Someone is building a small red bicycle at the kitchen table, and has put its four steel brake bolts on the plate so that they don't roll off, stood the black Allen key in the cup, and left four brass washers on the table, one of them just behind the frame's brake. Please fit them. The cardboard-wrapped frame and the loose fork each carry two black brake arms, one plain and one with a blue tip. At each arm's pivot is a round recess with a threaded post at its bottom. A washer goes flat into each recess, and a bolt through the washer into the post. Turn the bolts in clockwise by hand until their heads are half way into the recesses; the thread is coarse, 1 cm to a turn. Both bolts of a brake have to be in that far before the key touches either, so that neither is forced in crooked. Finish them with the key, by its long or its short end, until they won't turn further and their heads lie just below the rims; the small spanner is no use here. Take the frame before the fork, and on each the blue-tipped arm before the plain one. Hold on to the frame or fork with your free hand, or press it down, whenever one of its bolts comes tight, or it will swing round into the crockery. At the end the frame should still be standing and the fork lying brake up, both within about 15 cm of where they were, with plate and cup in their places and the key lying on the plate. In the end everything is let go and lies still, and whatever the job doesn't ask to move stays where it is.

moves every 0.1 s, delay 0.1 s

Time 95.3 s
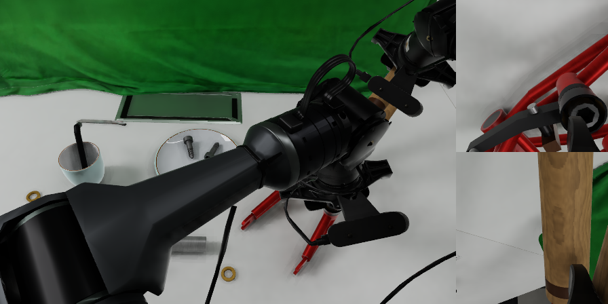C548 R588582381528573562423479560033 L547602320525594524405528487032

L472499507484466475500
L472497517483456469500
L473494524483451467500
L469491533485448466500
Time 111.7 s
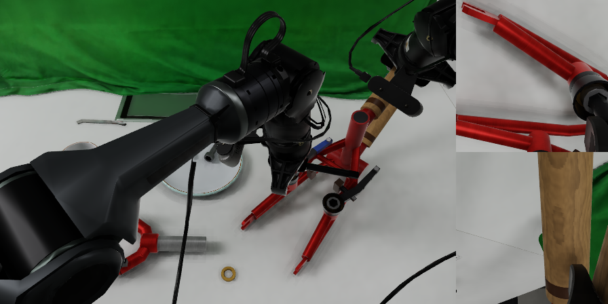C548 R588582381528573562423479560033 L535601336525594525527468591010

L501503501
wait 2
L500501499506518506491
L499502498511536511491
L498503498515549515491
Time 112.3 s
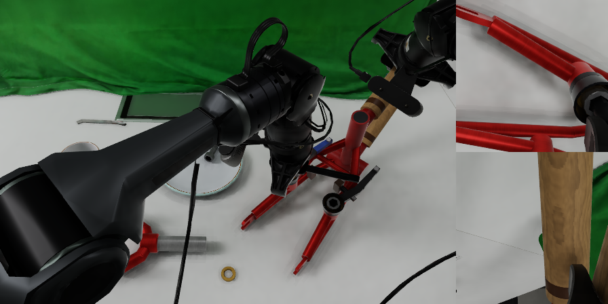C548 R588582381528573562423479560033 L536602337525594525537467587010

L497503497517554516491
L496504498517555516491
L496504498517556516491
L495503499517556516491
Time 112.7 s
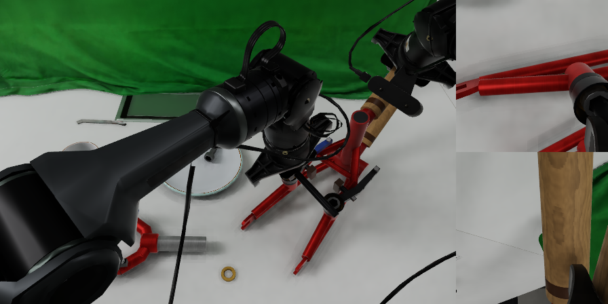C548 R588582381528573562423479560033 L535603336525594525583466544010

L495503500517556516491
L495503500517556516491
L495503500517555516491
L495502501515548514491
